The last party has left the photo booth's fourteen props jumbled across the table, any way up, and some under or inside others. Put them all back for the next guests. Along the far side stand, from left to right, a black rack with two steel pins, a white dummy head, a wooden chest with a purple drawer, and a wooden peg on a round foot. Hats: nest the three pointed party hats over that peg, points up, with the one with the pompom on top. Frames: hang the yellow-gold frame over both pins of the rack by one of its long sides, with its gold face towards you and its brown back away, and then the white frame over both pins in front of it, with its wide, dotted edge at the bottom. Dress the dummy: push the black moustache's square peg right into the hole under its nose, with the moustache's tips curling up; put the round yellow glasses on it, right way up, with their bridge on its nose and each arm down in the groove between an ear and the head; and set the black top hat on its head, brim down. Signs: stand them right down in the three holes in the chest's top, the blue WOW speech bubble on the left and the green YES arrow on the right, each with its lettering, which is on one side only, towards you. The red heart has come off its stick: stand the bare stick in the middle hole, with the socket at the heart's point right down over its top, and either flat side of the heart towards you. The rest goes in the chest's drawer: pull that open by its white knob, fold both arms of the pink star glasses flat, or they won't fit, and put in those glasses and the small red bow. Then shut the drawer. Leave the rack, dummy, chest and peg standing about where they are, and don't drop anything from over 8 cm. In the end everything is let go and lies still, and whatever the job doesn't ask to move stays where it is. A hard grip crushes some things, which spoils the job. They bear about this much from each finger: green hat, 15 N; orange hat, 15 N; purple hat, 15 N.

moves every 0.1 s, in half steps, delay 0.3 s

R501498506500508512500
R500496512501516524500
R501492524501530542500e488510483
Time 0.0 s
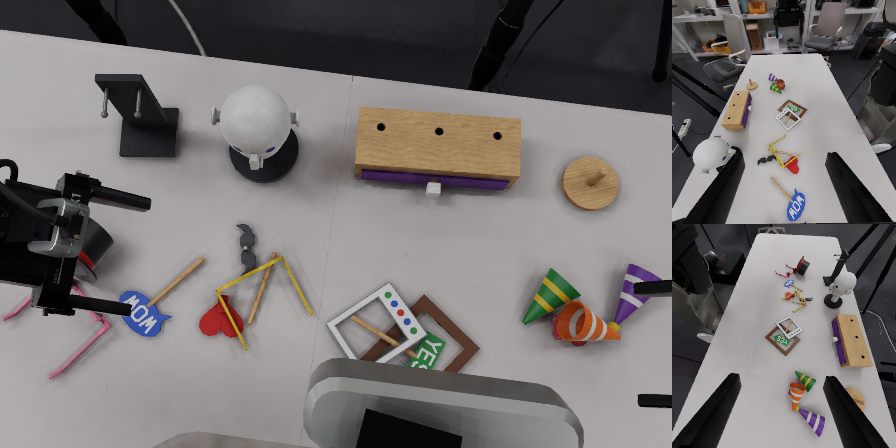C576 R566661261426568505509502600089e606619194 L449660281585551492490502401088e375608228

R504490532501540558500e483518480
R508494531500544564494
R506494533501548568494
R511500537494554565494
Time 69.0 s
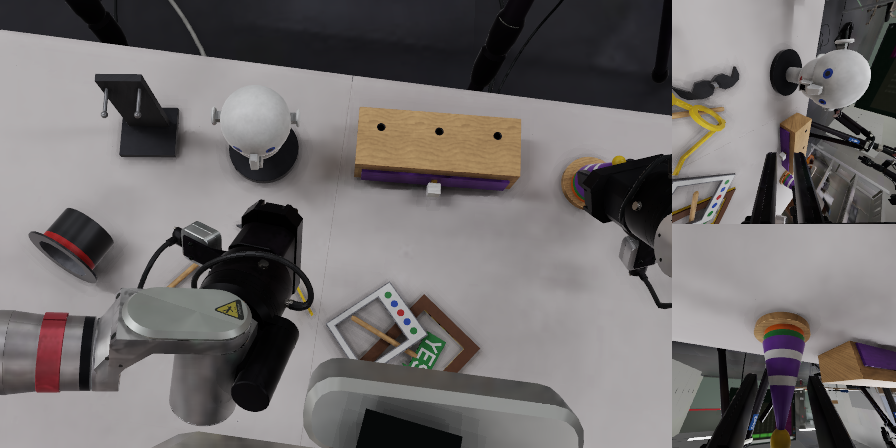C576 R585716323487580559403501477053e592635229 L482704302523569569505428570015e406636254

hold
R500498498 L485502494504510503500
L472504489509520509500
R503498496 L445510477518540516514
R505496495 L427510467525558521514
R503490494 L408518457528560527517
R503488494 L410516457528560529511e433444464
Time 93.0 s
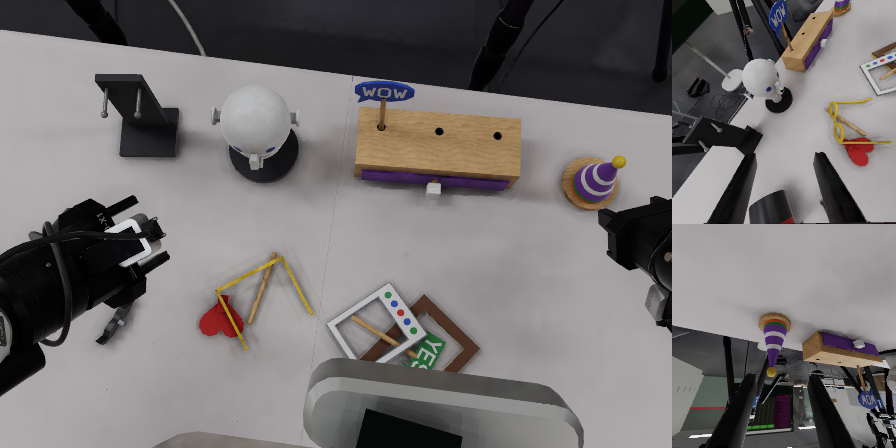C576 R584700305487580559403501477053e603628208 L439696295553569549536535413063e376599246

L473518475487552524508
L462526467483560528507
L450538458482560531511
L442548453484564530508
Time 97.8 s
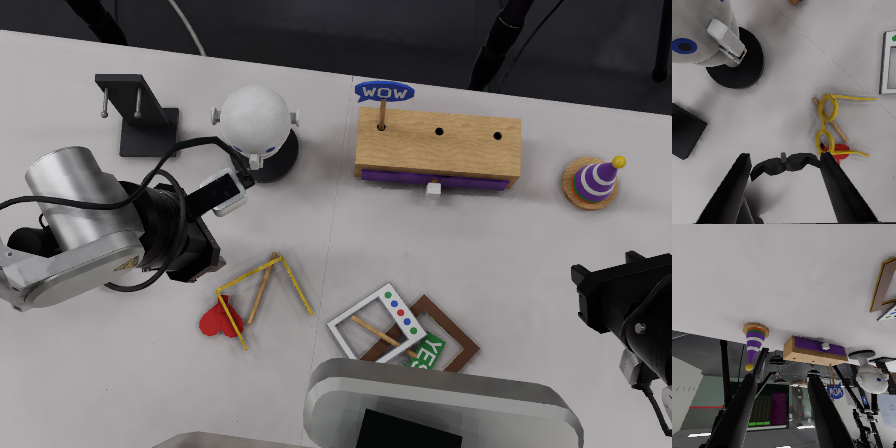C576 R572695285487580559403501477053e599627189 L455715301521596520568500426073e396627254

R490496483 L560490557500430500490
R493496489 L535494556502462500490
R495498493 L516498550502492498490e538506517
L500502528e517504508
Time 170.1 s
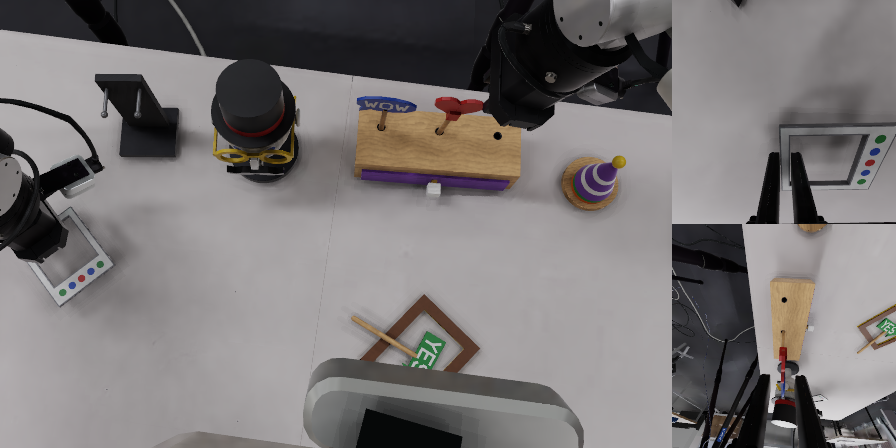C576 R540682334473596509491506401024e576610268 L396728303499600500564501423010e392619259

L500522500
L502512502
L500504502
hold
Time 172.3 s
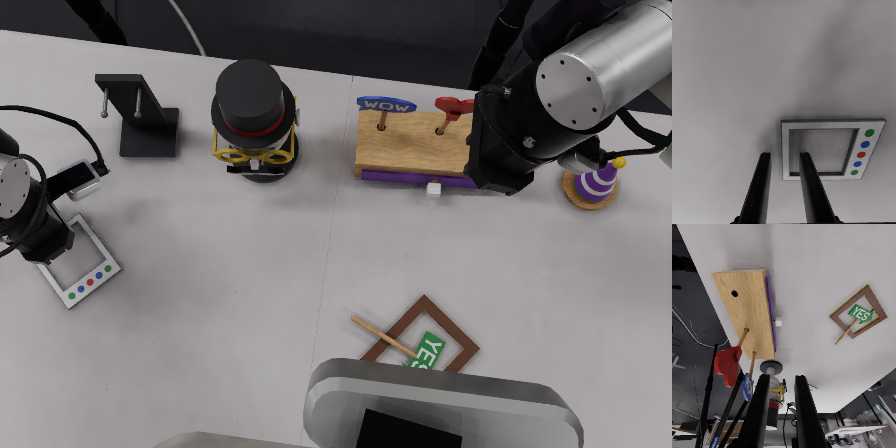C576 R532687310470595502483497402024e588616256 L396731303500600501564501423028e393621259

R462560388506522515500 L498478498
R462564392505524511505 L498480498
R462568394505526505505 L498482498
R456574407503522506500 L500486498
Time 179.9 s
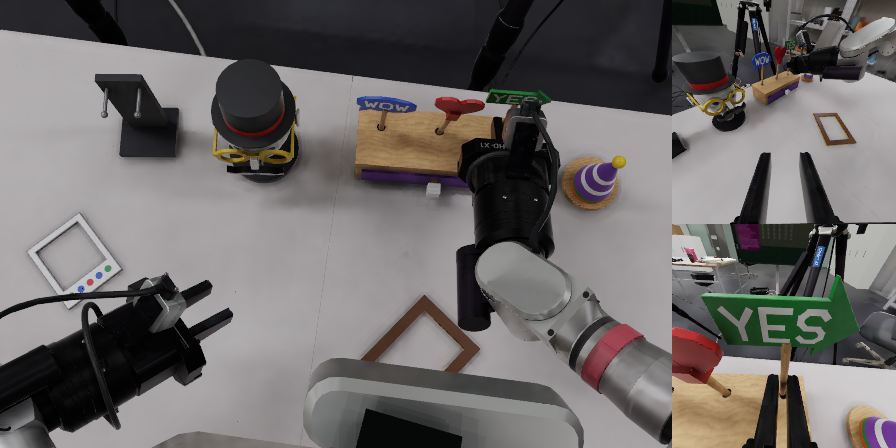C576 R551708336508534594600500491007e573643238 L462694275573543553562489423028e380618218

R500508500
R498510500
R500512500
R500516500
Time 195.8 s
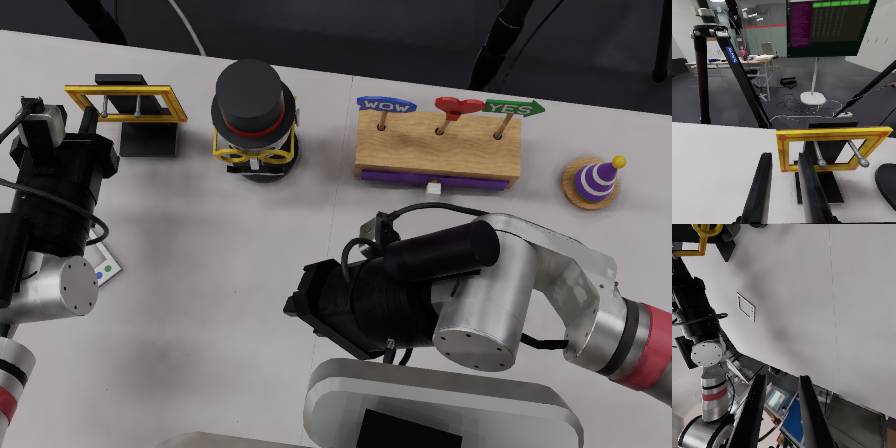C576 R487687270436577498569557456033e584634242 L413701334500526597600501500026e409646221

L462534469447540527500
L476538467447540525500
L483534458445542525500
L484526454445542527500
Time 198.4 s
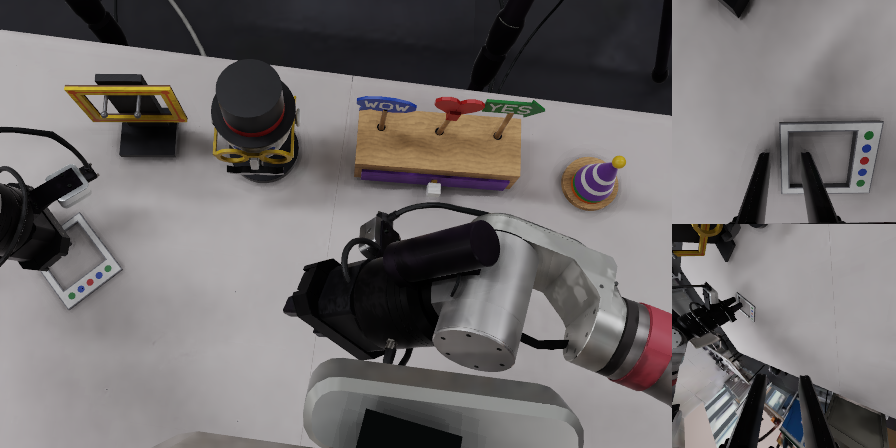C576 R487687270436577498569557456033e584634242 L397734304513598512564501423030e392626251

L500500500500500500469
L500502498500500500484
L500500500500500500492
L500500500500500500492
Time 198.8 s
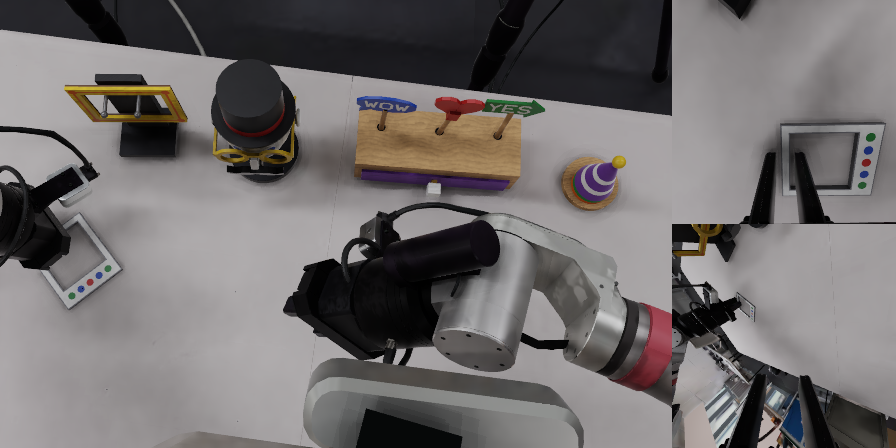C576 R487687270436577498569557456033e584634242 L397734304513598512564501423009e392626251

L500500498500500500492
hold
L500500500
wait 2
L500490500
L500480500
L500458502502502502492
L502440502502502504492
L507444509514502514492
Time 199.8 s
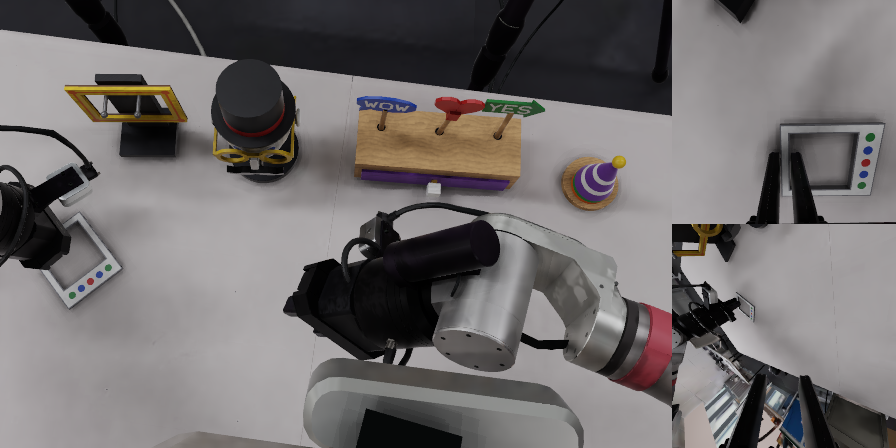C576 R487687270436577498569557456033e584634242 L398731304513598513564501423009e389623250

L512454515523502523492
L520464512525506523492
L518470516525504525492
L519474520528502529492
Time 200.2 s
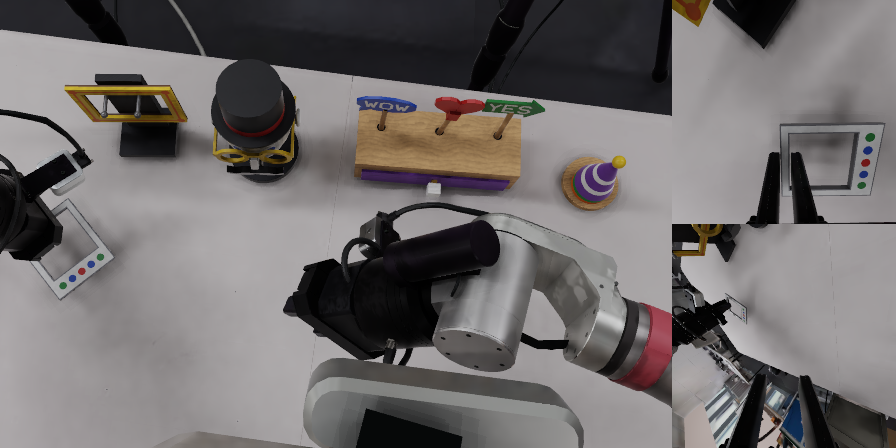C576 R487687270436577498569557456033e584634242 L399721306503597522564515424009e384617247

L523474523532504528492
L527474523536504530492
L527472525538504531492
L534470526542510531492
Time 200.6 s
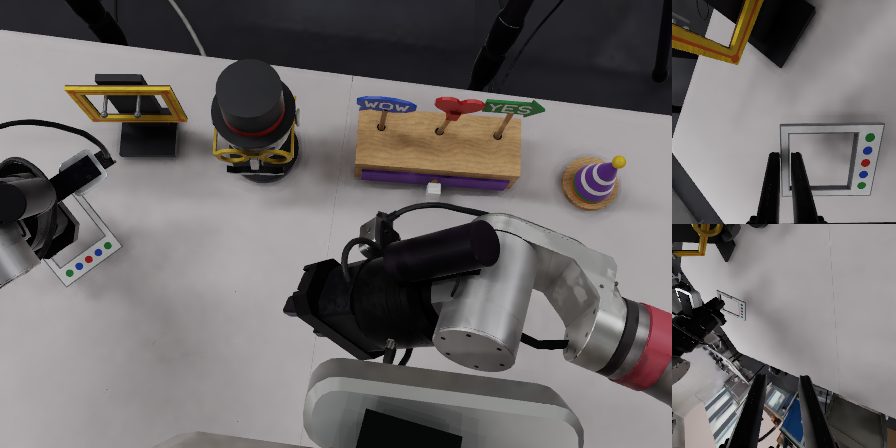C576 R487687270436577498569557456033e584634242 L402715311484589543555544429009e384620242

L534470526544514531492
L537474522546518527492
L535474524545522525492
L538476517545530521492
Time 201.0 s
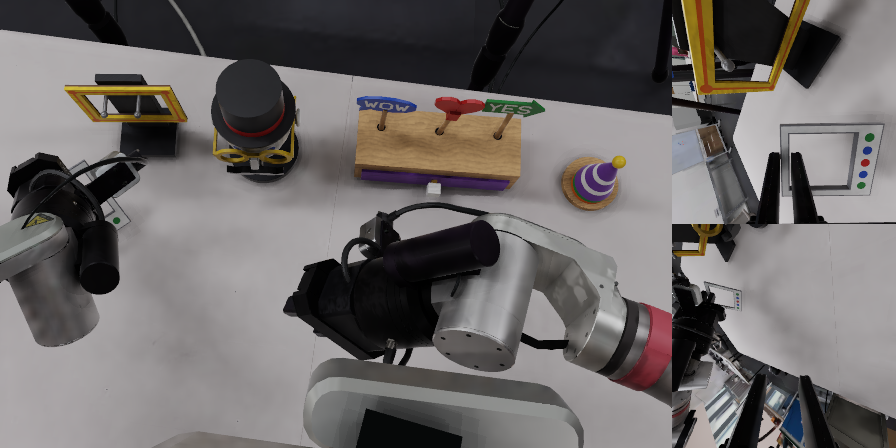C576 R487687270436577498569557456033e584634242 L408708317469565570536576446009e390630236

L540474515544536517492
L541474509542542515492
L547472506542548515492
L546472516538550513492
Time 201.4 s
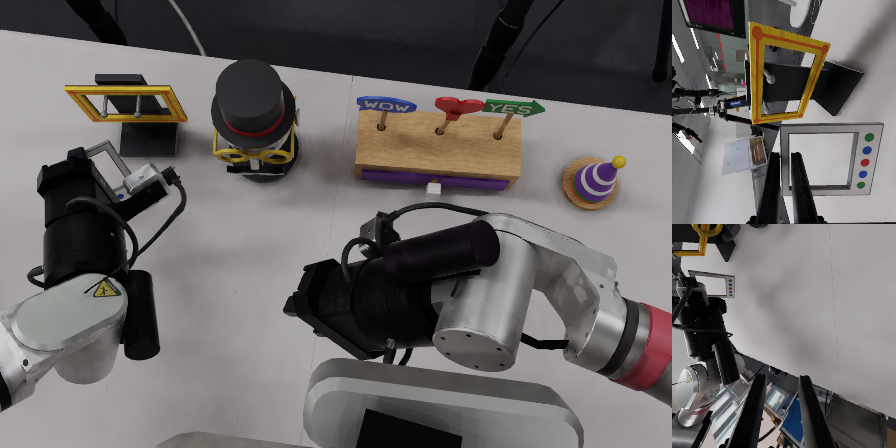C576 R487687270436577498569557456033e584634242 L417701322480531593515595472009e396637233

L544474527536550512492
L523484541523528507492
L506498550506506503492
L504496532
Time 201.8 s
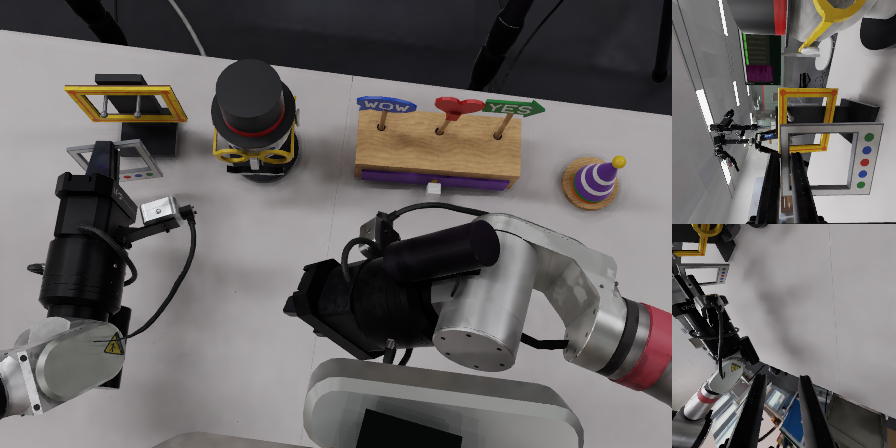C576 R487687270436577498569557456033e584634242 L427695325515501599502600498010e398638236

L499496510
hold
hold
L499500510
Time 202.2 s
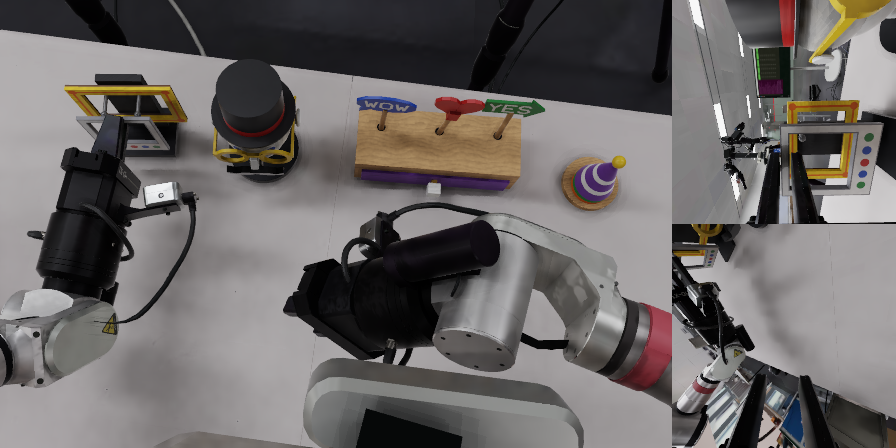C576 R487687270436577498569557456033e584634242 L428695331518499598500600501010e402639242

L501500522
L502506534
L501514542500502500492
L503514526
L501508508
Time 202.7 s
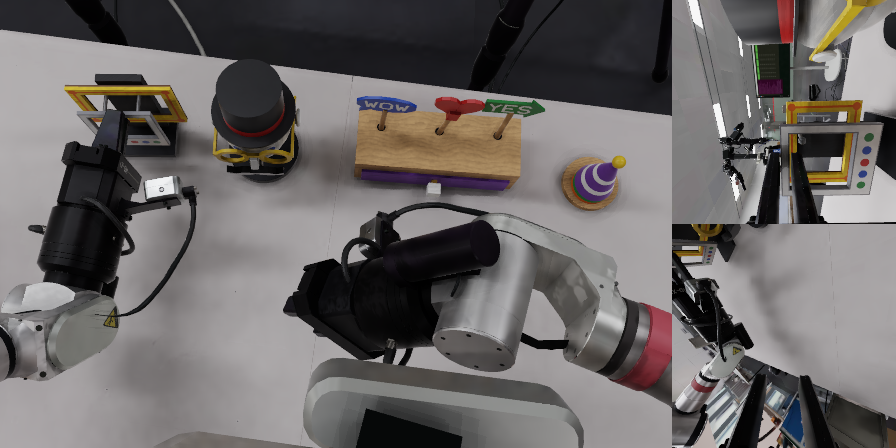C576 R487687270436577498569557456033e584634242 L428696335517499598501600501010e404640244

L502506500
hold
hold
hold
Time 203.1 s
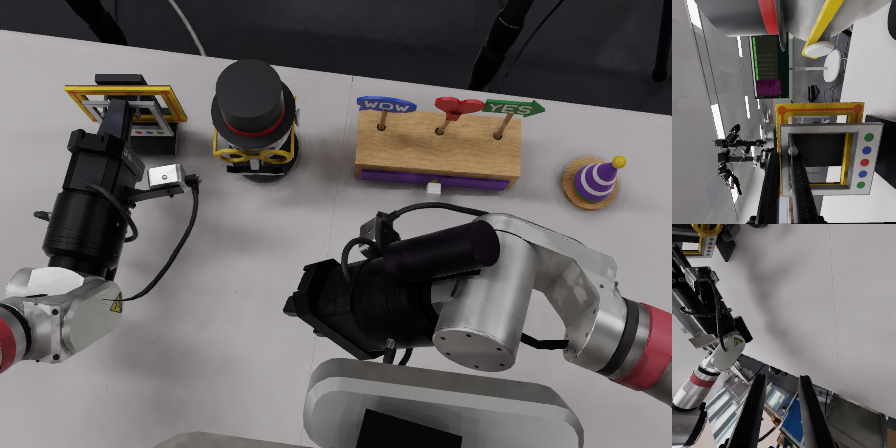C576 R487687270436577498569557456033e584634242 L428698338518499598500600501010e408641247

hold
L500498502500500500520
L500498502500500500520
L500498500500500500515
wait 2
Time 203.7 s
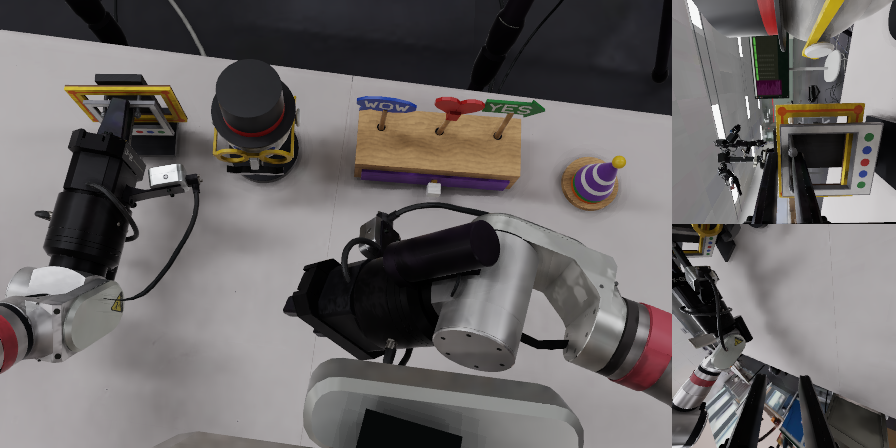C576 R487687270436577498569557456033e584634242 L428698338519499598500600501026e409641247

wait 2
R500498498 L496500486
R499496494 L495500472
R498492486500500500514 L489498445
R497488478500500500514 L486494423
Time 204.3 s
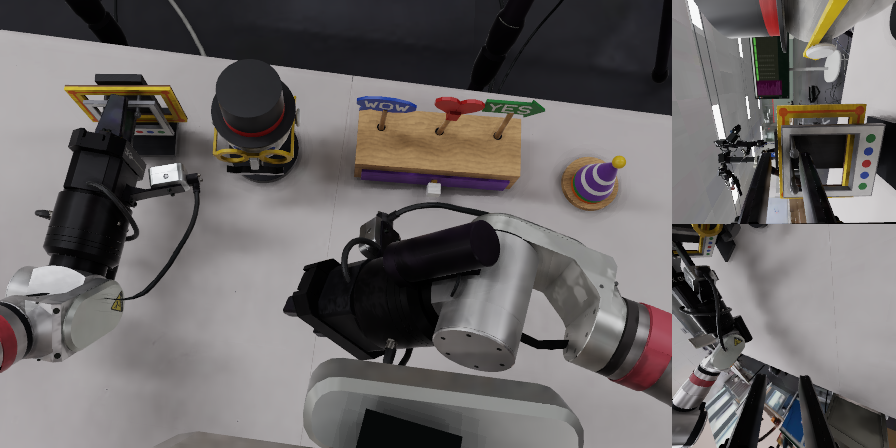C576 R487687269436577498569557456033e585634242 L428698337519499598500600501028e407641246

R498486472500500500522 L488494435498500498518
R498484468500500500515 L495490458498500498518
R498484466500500500522 L498482466500500500528
R498484468500498500515 L497480464500500500520
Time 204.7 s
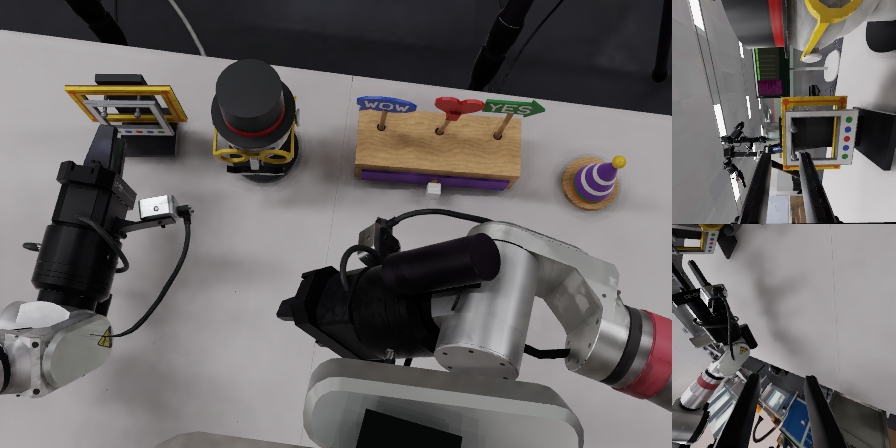C576 R486684265436577499569557456056e586635241 L426697324519500598500600500041e400638239

R498486470498498498517 L496480464500500500527
R499488474498500500511 L496480466500500500518e478488469
R498492482500500500510 L497484476500498498516e485492474
R500496486500500500505 L498490484500498498508
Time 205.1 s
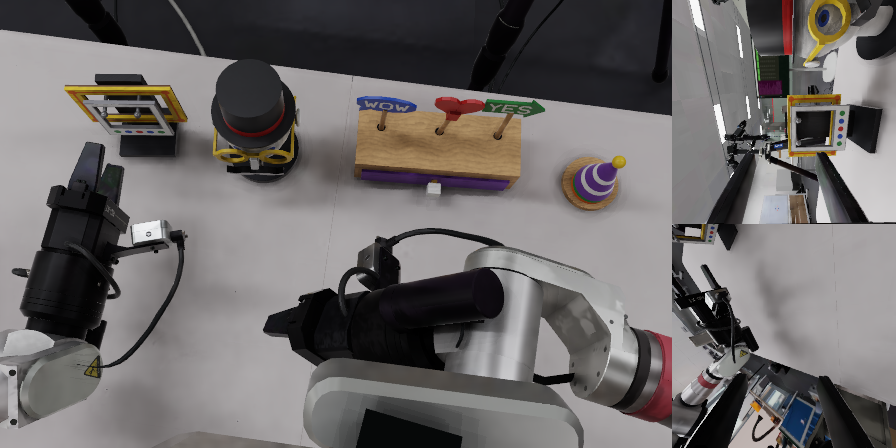C576 R486681260436577499569557456078e586635239 L425693318519500598500600500072e395635235

R499498492 L499494492
R500500496
hold
hold
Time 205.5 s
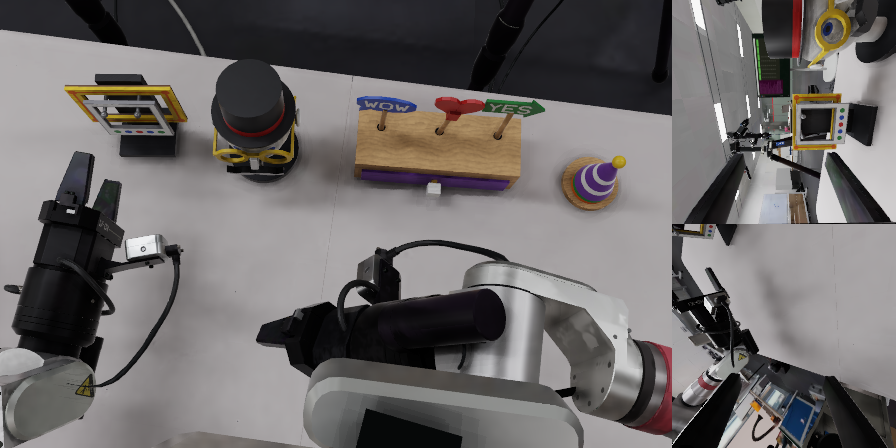C576 R486679258436577499569557456088e587635238 L425691314518500598501600500087e392634231

hold
hold
hold
hold
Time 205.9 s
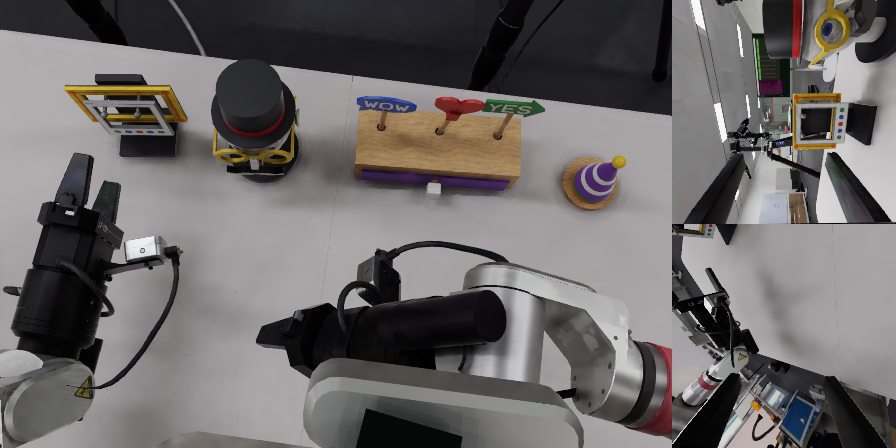C576 R486679258436577499569557456088e587635238 L425691314518500598501600500087e392634231

hold
hold
hold
hold
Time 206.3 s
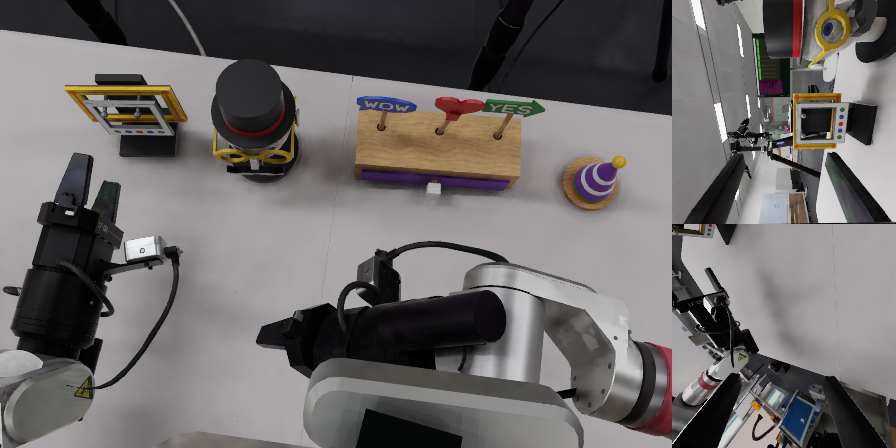C576 R486679257436577499569557456088e587635238 L425691314518500598501600500087e392634231

hold
hold
hold
hold
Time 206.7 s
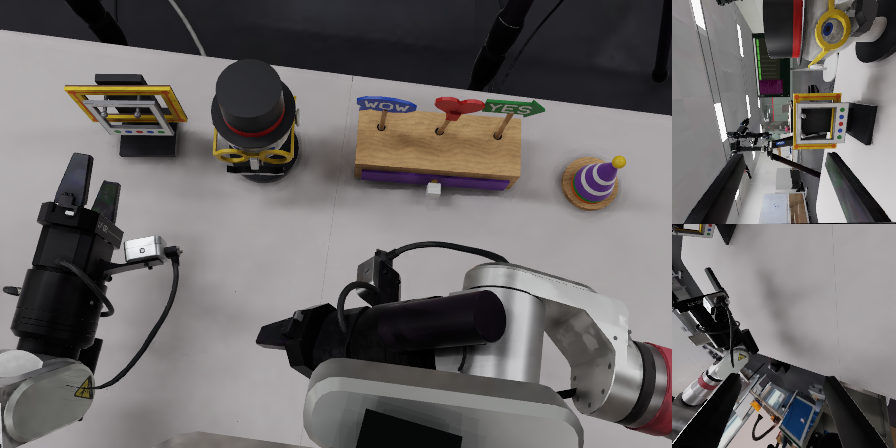C576 R486679257436577499569557456088e587635238 L425691314518500598501600500087e392634231

done
